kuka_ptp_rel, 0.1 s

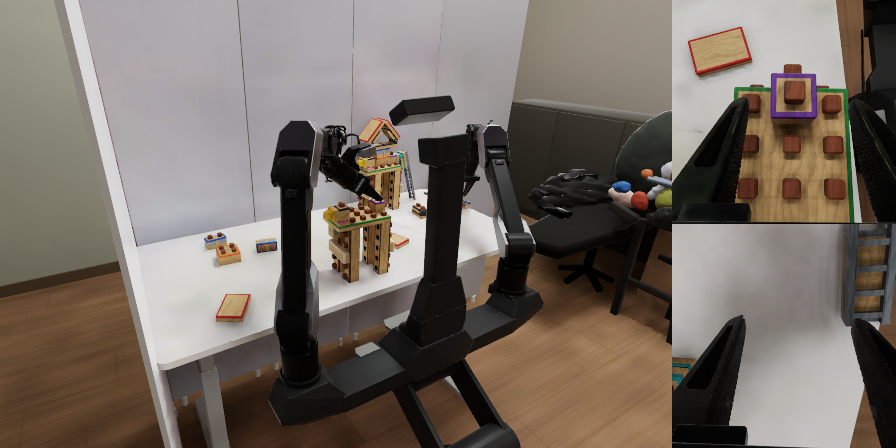R joints -30 141 -133 70 11 -27, 419 -534 72, 23 8 -97, -3 -100 -8, 62. L joints -42 101 -85 35 -36 38, 225 1 229, -5 -79 -62, -100 5 2, 63. Camera -638 602 613, 79 -45 -41, -49 -87 0

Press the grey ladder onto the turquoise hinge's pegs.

R: PTP_REL {A1 -0.31, A2 0.15, A3 0.46, A4 -1.40, A5 -0.02, A6 -1.12}
R: GRIP(63.7)
L: GRIP(63.7)
